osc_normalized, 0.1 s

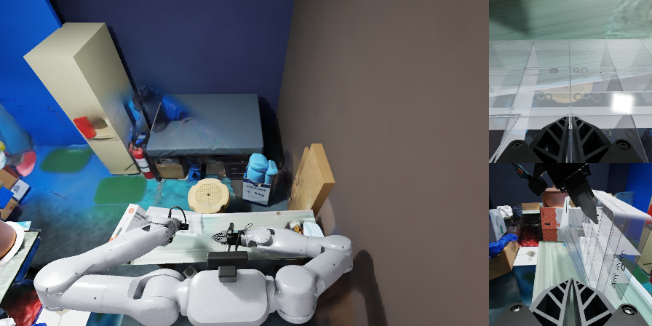R 292 91 158, 17 95 -26, 98 -18 0, 0. L 373 259 166, 54 -6 -84, 15 99 3, 2. Camera -129 -26 1220, 64 -4 -77, -3 -100 2

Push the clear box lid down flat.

[0.000, 0.000, 0.000, 0.000, 0.000, 0.000, 1.00, -0.002, 0.000, 0.007, -0.025, -0.141, -0.001, 1.00]
